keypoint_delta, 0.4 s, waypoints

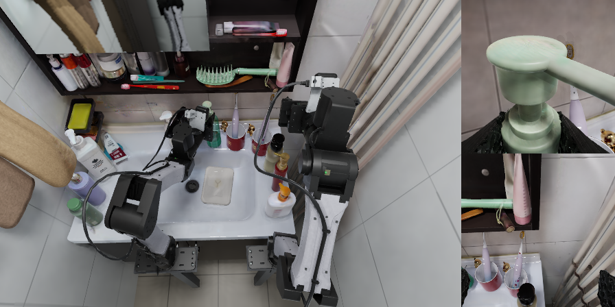R 180 463 429, 6 37 93, 100 0 -7, 94. L -84 715 609, 37 7 93, 93 0 -37, 34. Camera 946, -1 85 53, 100 1 0

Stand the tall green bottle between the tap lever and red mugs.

R500500500500500500500500500 L499510508492506501511504495
